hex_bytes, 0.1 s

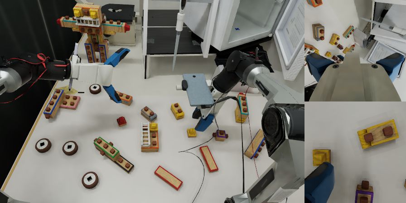R 195 629 457, -27 96 -1, -5 0 100, 41. L -65 487 540, 80 43 41, 15 -81 56, 47. Camera 705, 4 75 66, 100 -5 0

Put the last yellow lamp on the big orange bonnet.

800800800800800800B40800800800800800800AAF
